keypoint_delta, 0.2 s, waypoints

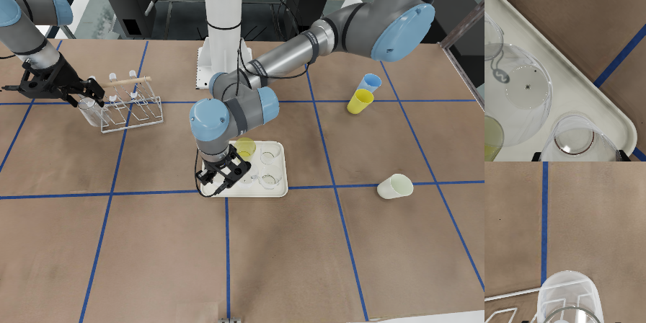R -478 554 445, 0 100 0, -100 0 -3, 81. L -48 630 241, 0 100 1, -70 1 -72, 72. Camera 704, 4 91 41, 100 -5 0

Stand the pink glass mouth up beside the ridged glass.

R500504500496500500505500500 L497502501524499523476500473
